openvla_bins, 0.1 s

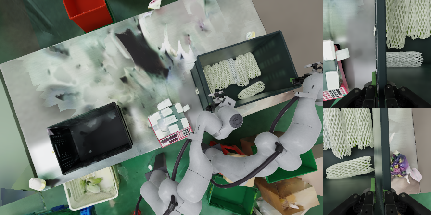R 915 -197 1038, -3 -29 96, 96 -29 -5, 14. L 348 -22 1039, -2 -26 97, 95 -31 -6, 12. Camera 1355, -1 -6 -100

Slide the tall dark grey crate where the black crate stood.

128 127 129 128 128 128 0 126 121 129 129 128 128 0
